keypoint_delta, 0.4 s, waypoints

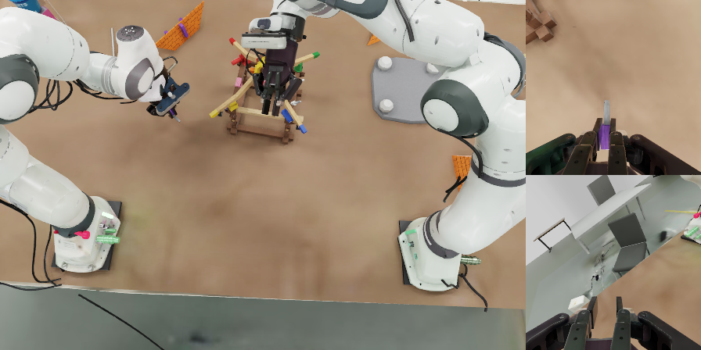R 34 851 491, -17 45 -87, -80 46 40, 27. L -281 1128 638, 10 99 -9, -67 0 -74, 13. Camera 1205, 2 94 35, 100 -2 0

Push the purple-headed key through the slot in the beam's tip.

R496515473503498498495502502 L500500500509500510491500490
